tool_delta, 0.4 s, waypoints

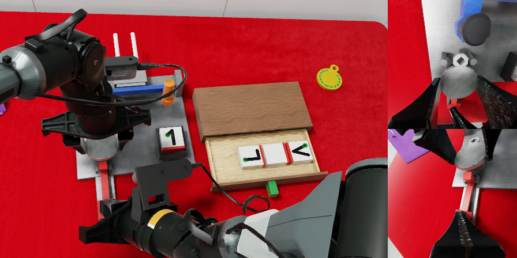R -57 657 207, -60 64 47, 80 45 40, 0. L -76 637 311, 2 100 -5, 98 -1 18, 55. Camera 690, 11 87 48, 99 -13 0

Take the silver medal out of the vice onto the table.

R530492478503501505500 L488437478500507500486
